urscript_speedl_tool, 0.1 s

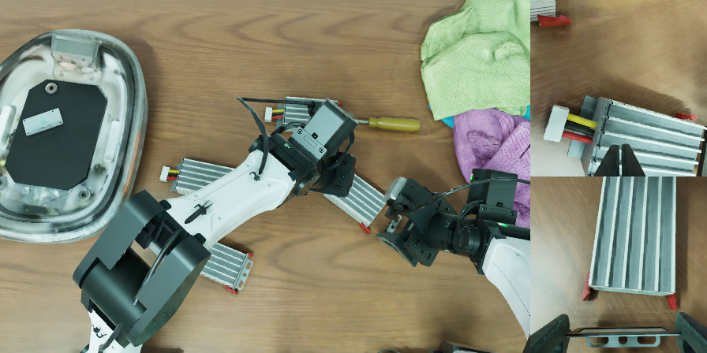R 223 865 224, -53 77 37, 55 -2 83, 64. L 128 841 300, 45 86 24, 87 -37 -33, 2. Camera 906, 1 94 33, 100 -1 0

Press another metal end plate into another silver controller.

speedl(in_tool([0.000, 0.000, 0.000, 0.02, 0.01, 0.00]), a=5) # right
rq_move(115) # right
speedl(in_tool([0.000, 0.000, 0.000, 0.00, 0.00, 0.00]), a=5) # left
rq_move(249) # left
